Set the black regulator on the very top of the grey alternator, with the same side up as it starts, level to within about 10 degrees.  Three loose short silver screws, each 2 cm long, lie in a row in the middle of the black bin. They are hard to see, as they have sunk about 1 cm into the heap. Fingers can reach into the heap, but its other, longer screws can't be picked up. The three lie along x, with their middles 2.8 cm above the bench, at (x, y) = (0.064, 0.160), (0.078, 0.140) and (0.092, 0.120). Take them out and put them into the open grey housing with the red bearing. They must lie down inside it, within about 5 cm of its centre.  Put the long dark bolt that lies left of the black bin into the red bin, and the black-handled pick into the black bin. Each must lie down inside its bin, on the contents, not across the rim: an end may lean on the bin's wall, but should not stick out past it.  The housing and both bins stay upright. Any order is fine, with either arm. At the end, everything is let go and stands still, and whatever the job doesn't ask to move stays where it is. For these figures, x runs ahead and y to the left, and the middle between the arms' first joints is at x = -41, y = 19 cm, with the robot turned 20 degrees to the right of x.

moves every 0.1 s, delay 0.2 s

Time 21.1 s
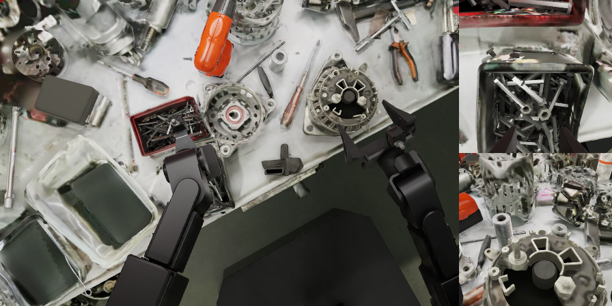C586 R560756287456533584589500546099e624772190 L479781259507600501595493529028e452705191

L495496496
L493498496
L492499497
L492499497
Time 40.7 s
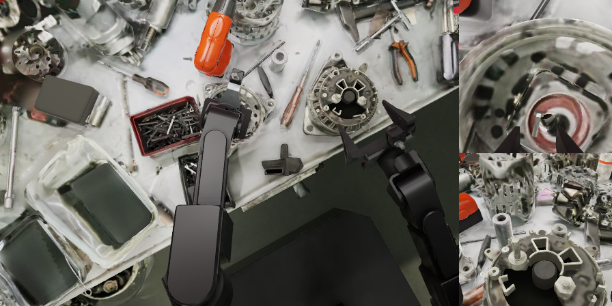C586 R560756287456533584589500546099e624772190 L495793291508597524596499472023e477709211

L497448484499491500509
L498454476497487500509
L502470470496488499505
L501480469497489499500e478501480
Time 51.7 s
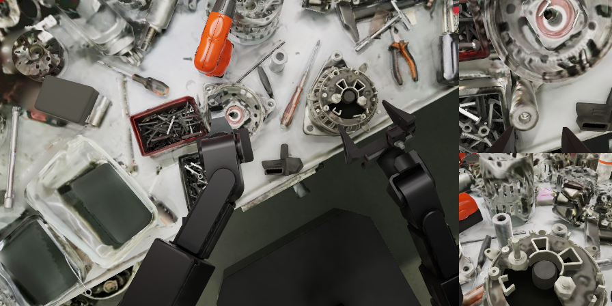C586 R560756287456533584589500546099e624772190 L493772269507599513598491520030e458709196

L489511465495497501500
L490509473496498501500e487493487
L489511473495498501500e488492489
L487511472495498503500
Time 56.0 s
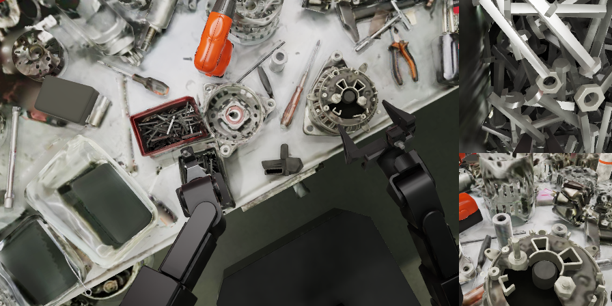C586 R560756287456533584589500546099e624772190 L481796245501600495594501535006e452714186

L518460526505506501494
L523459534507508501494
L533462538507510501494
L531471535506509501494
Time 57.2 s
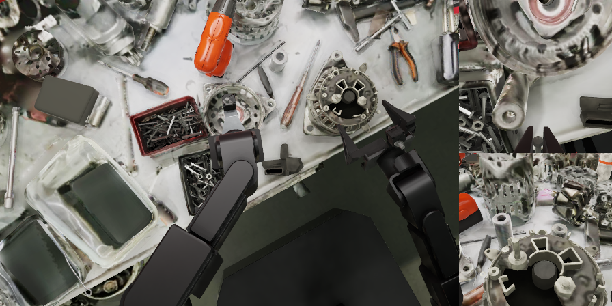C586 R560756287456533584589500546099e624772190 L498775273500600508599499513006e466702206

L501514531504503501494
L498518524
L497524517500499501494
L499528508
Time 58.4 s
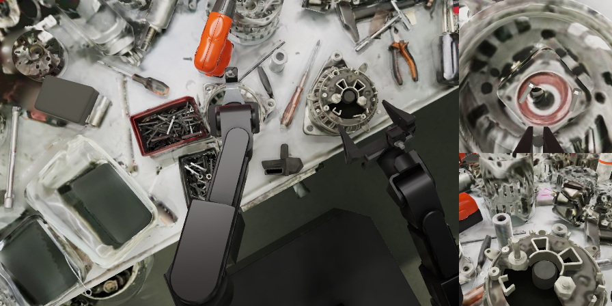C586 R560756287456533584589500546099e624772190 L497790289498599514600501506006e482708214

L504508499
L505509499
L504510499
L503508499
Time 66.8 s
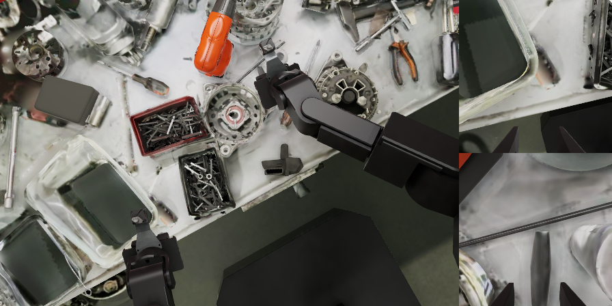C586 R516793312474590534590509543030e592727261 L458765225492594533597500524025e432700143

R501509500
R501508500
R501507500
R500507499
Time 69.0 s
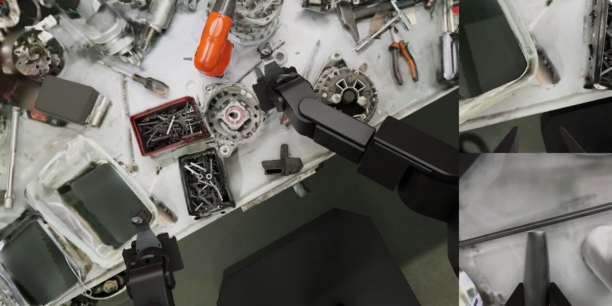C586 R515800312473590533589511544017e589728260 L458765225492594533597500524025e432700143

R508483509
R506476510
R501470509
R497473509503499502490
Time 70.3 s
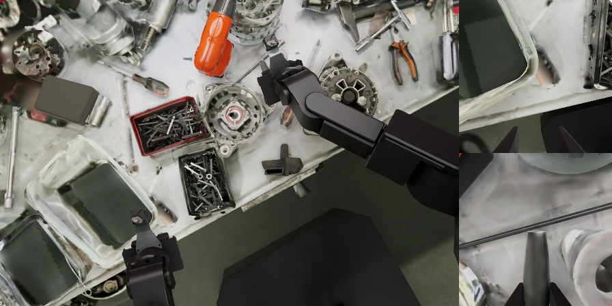C586 R517792314474591533590510543017e593726262 L458765225492594533597500524025e432700143

hold
hold
hold
R500492499
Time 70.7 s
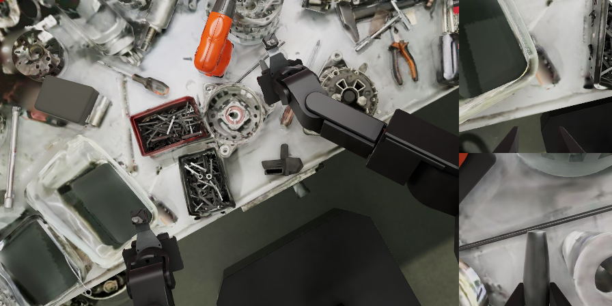C586 R517792314474591533590511543017e593725262 L458765225492594533597500524025e432700143

R499482498500499499490
R489476488501497500490
R479474480503495500490
R474479472502493500490
R472483469501493500490
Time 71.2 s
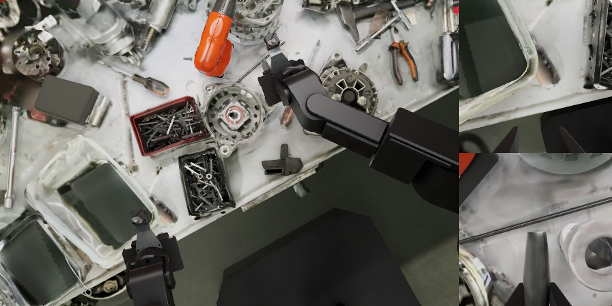C586 R516785311475591533590509543017e594724263 L458765225492594533597500524025e432700143

R471484468501494501490
R466483464501493501490
R470488471500494501490
R470487472501494501490e483504494
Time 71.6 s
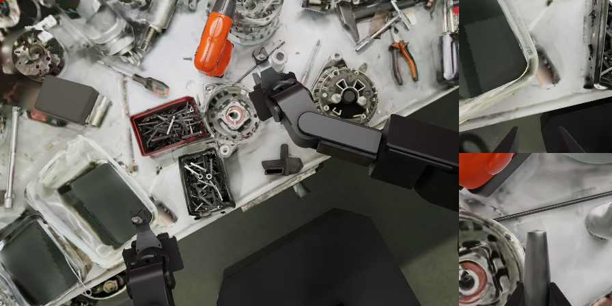C586 R511781301476592532588506548017e592723263 L458765225492594533597500524025e432700143

R474486471501495500490e483503494
R469487462499494502490
R465488458500493501490
R466489459500493500490
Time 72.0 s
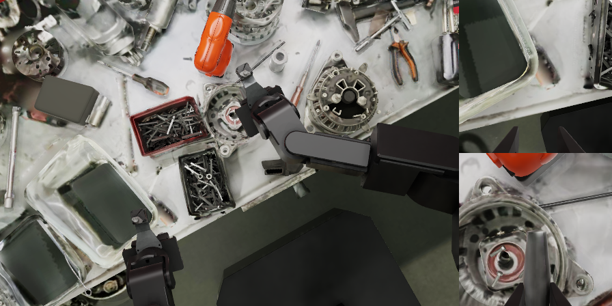C586 R504777293475591532585505552017e587723262 L458765225492594533597500524025e432700143

R469488465500493501490
R470489467501493501490
R470493466502494500490
R473495468501495500490
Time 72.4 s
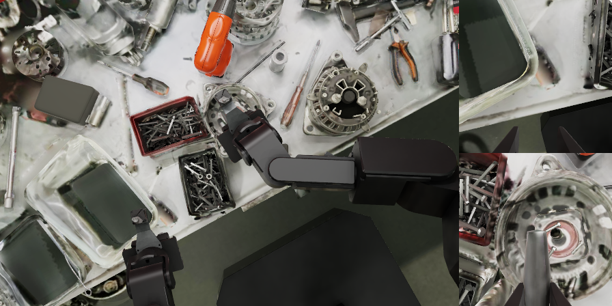C586 R495774282474592531582504557017e580723260 L458765225492594533597500524025e432700143

R472499465500494500490
R473502468501495500490
R479503475500496500490
R480509474500496500490e481510484
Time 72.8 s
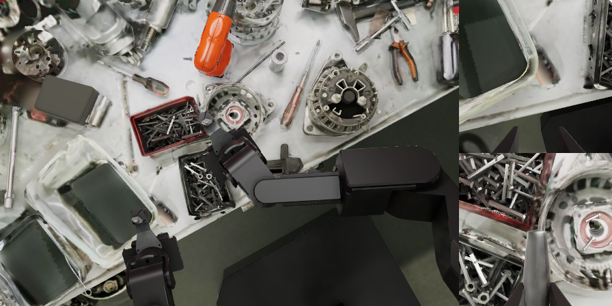C586 R488774271473591531578502562017e573723257 L458765225492594533597500524025e432700143

R483517476500497499490
R482527469498497498490
R481527469498496498490
R486527478499497498490
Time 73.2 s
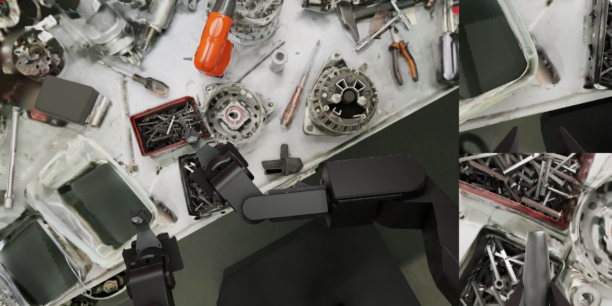C586 R481777264472591531576501566016e568725253 L458765225492594533597500524025e432700143

R492527486
R496521489
R497518490498499499490
R495516491
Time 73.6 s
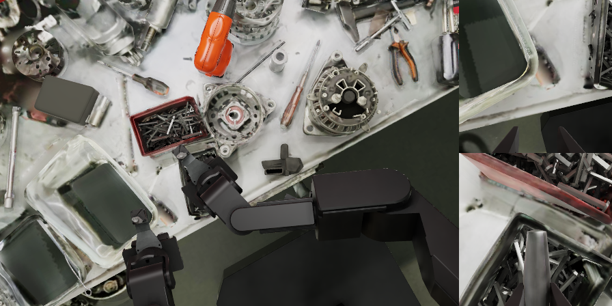C586 R478785260472591531574500567016e564729248 L458765225492594533597500524025e432700143

R497516491
R498516492
R496513491499499499490
R495512491
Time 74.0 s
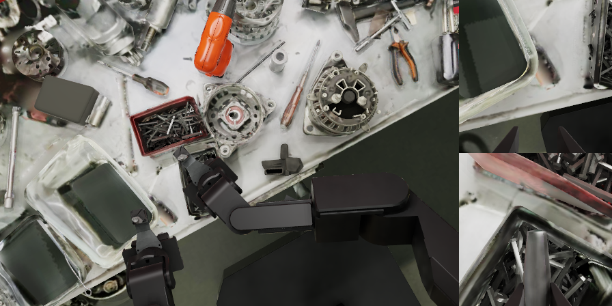C586 R478789260472591531573499569016e564731246 L458765225492594533597500524025e432700143

R496510491
R497511492
R497512492
R497511491
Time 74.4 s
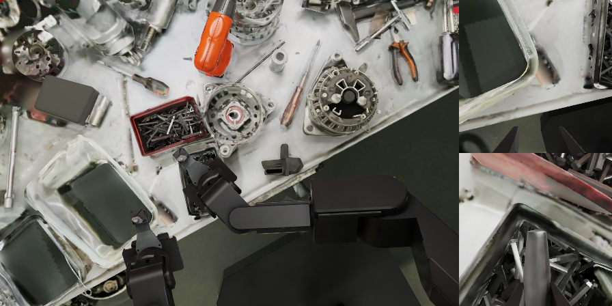C586 R478791260471590532572499569016e564732246 L458765225492594533597500524025e432700143

R497508491
R496505491
R495503491
R495503491
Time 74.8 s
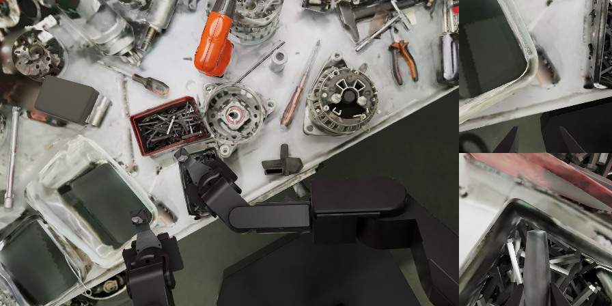C586 R478793260472591532572498569016e563733245 L458765225492594533597500524025e432700143

R497503492
R499502496
hold
hold
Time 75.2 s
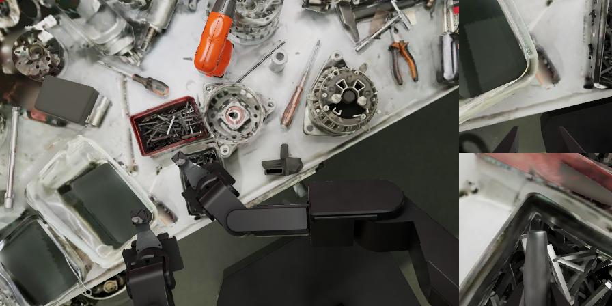C586 R477794258472591530572499569016e563733244 L458765225492594533597500524025e432700143

hold
hold
R500500500500500500514
R500499500500500500512
R501490500499497499510
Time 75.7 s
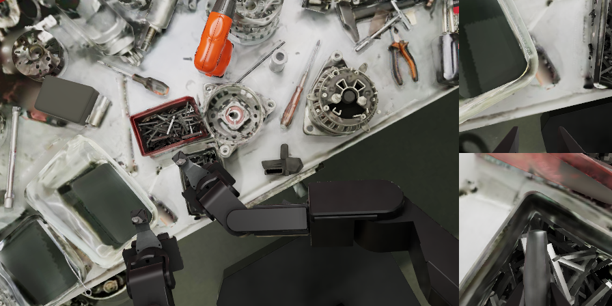C586 R477794258472591530572499569017e562733244 L458765225492594533597500524025e432700143

R502480500498495498500
R510470504499490498500
R520466511500486497500
R533471515499485494507
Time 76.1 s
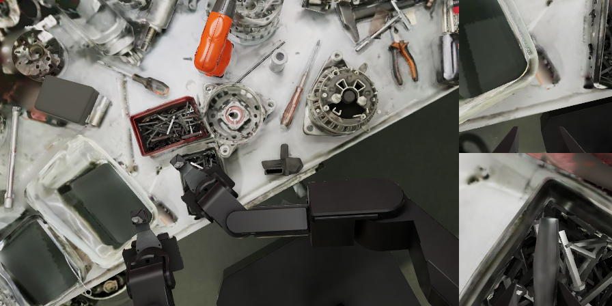C586 R477789254473593523567501574026e565730247 L458765225492594533597500524025e432700143

R536474512498483493507
R535474508498482494505
R536476507498482494500
R525485508500489496500
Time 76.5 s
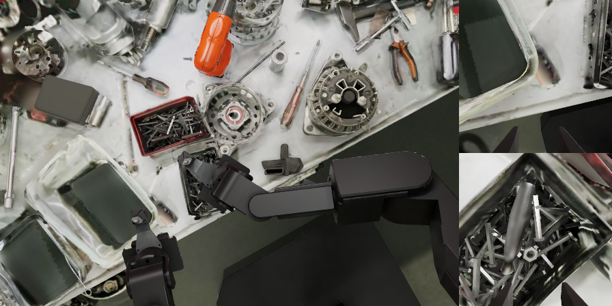C586 R491779256479597510545500589033e575722258 L458765225492594533597500524025e432700143

R526491509500490496500
R532494504499485494500e523475518
R540498509500485493500e527472520
R540499517503487493500
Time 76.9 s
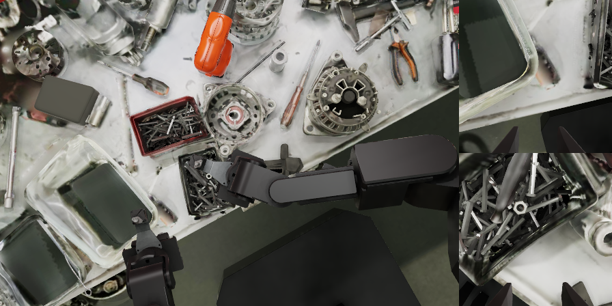C586 R499777255484599502529503596033e582717263 L458765225492594533597500524025e432700143

R533505509501489493500
R529508503500490494500
R520504505501494496500e508483507
R519502507501495497500e507480508
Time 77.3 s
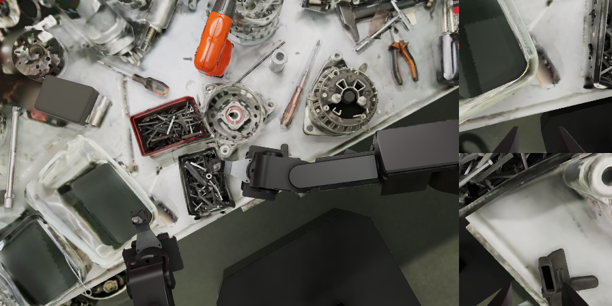C586 R510779257492600501512500599033e589711268 L458765225492594533597500524025e432700143

R518500509503494497500
R519502507501496497500
R518504505501496497500
R515503505501496498500e505487505
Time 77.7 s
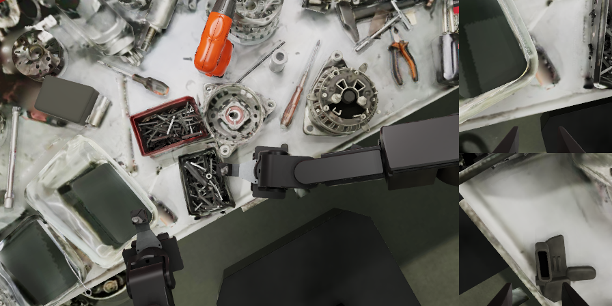C586 R515781258496600500505500600033e590707269 L458765225492594533597500524025e432700143

R514502505501497498500e504485505
R514499508502497497500
R513499507501498498500
R514501505501498498500
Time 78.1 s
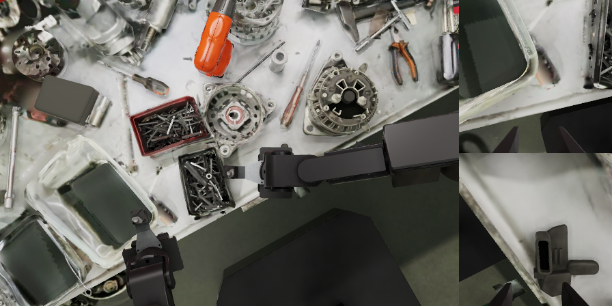C586 R517782258498600500500500600033e590705270 L458765225492594533597500524025e432700143

R513501506
R510499505e504489503
R508498505e502489503
R507496506
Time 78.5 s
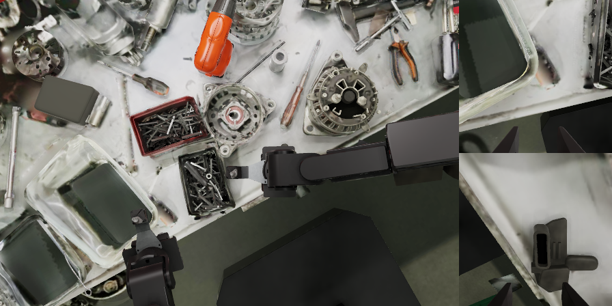C586 R520784258499600499499501600033e591703270 L458765225492594533597500524025e432700143

R505497504
R506498503
R506498503
R505498504
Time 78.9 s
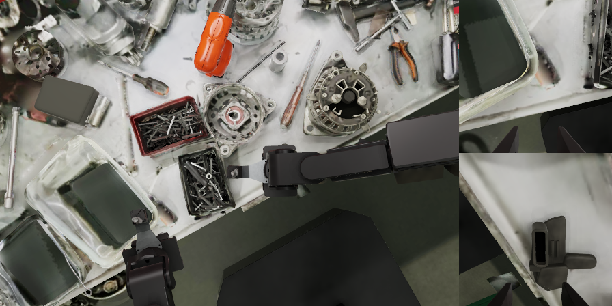C586 R520783258500600500498500600033e591702271 L458765225492594533597500524025e432700143

R503499504
hold
hold
hold
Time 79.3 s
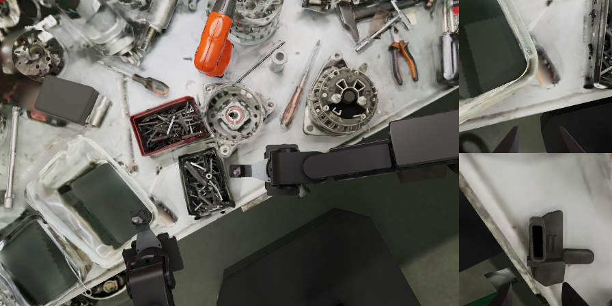C586 R521783259500600500498500600033e591701271 L458765225492594533597500524025e432700143

R500508500500499500500
R500517500
R501525500
R501530499499500498500
R500524496
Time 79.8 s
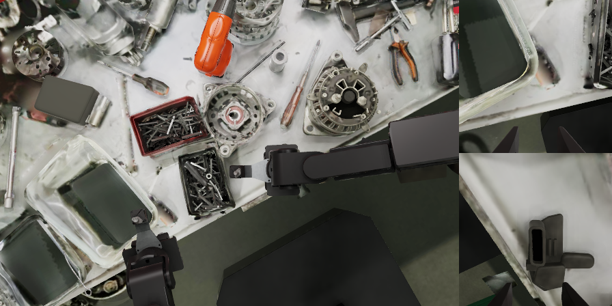C586 R521786260498600501498499600033e591702271 L458765225492594533597500524025e432700143

R496519495
R494517495
R496518495
R498518494
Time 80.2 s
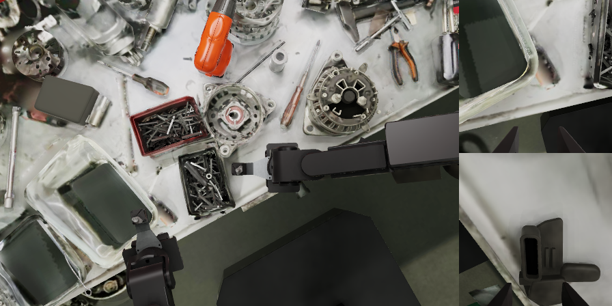C586 R522792261499600501497499600033e590705270 L458765225492594533597500524025e432700143

R496515494
R496514494
R496512494
R497513494
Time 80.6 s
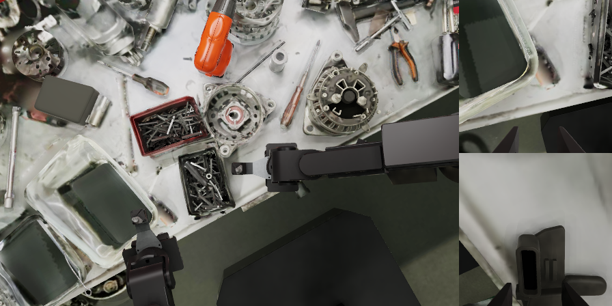C586 R522796261500600501498499600033e589708269 L458765225492594533597500524025e432700143

R496513494
R496512493
R496509493
R496506494
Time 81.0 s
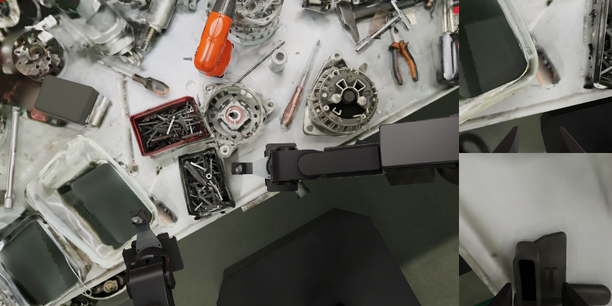C586 R522798261500600501498499600033e589709268 L458765225492594533597500524025e432700143

R496506494
R495506493
R496505494
R498502497
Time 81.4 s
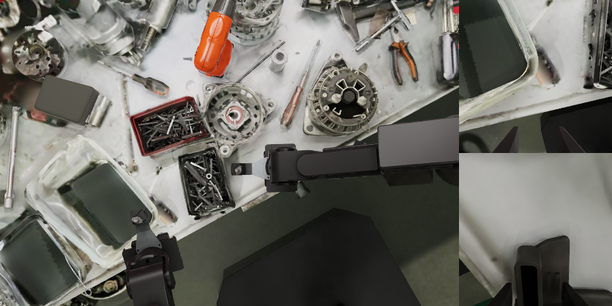C586 R522799260500600500497500600033e588710268 L458765225492594533597500524025e432700143

hold
hold
hold
R500500500500500500473
R500500500500500500473
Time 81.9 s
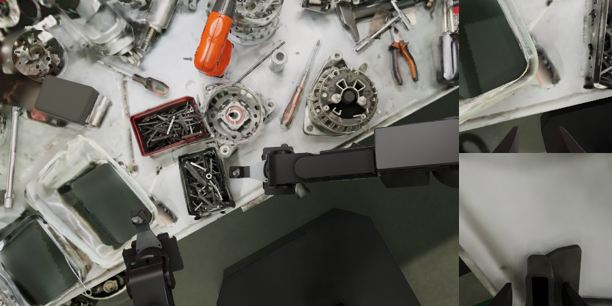C586 R521800259500600500497500600033e587710268 L458765225492594533597500524025e432700143

R500500500500500500486
R500500500500500500492
R500500500500500500492
R500500500500500500492
